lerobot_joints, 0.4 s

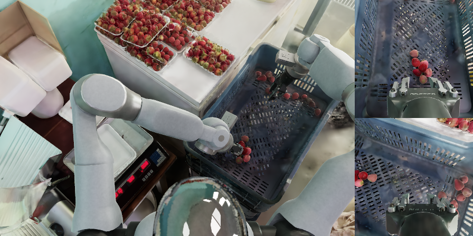R joints -127 -56 55 65 65 -12 -61, 576 -340 246, 4 21 -98, 96 -27 -2, 44. L joints 133 85 -87 -108 -163 11 -33, 353 -177 227, 18 -38 -91, -60 -77 20, 49. Camera -30 22 1277, 44 2 -90, 0 -100 -2
{"right_j1.pos": -127.5, "right_j2.pos": -55.9, "right_j3.pos": 55.5, "right_j4.pos": 65.1, "right_j5.pos": 65.3, "right_j6.pos": -11.7, "right_j7.pos": -60.7, "right_grip.pos": 43, "left_j1.pos": 133.1, "left_j2.pos": 84.8, "left_j3.pos": -87.1, "left_j4.pos": -107.7, "left_j5.pos": -162.9, "left_j6.pos": 11.2, "left_j7.pos": -33.4, "left_grip.pos": 48}

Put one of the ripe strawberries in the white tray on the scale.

{"right_j1.pos": -127.5, "right_j2.pos": -56.0, "right_j3.pos": 55.5, "right_j4.pos": 65.1, "right_j5.pos": 65.3, "right_j6.pos": -11.7, "right_j7.pos": -60.7, "right_grip.pos": 43, "left_j1.pos": 139.6, "left_j2.pos": 84.5, "left_j3.pos": -91.6, "left_j4.pos": -105.8, "left_j5.pos": -162.0, "left_j6.pos": 10.9, "left_j7.pos": -39.6, "left_grip.pos": 49}
